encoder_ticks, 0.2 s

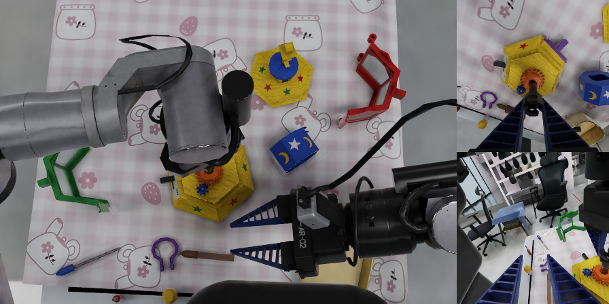R joints -13 -57 25 -129 -117 52 -143, 200 5 226, -11 97 -20, 95 4 -30, 37. L joints -83 44 -68 -104 85 88 -17, 326 54 132, 0 -1 -100, 47 -88 1, 26. Camera 162 15 968, 21 1 -98, 3 -100 0
1903,1399,2328,579,712,2645,421,37,1102,2551,1274,864,3017,3050,1853,26

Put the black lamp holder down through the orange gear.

1903,1399,2328,579,712,2645,421,39,1113,2550,1265,863,3003,3040,1850,0
